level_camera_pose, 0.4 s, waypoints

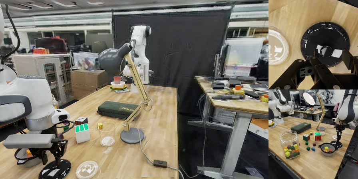R -320 435 412, 0 100 0, -100 0 -2, 48. Camera 493, 0 30 95, 100 -2 0
R420609353500600500400500498048

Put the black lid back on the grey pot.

R421615354500600500400500498048
